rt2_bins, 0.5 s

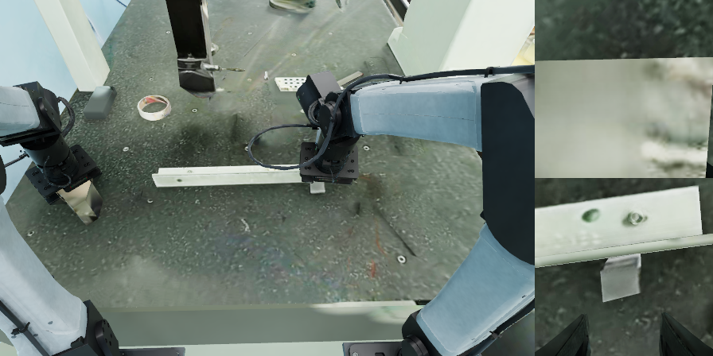R 334 -123 68, 31 -2 -95, -10 -100 -1, 44. L 336 384 36, 18 19 -97, 72 -69 0, 57. Camera -81 4 569, 64 -2 -77, -3 -100 1

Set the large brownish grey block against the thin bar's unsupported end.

0 128 128 128 128 128 128 139 118 112 158 128 128 106 214
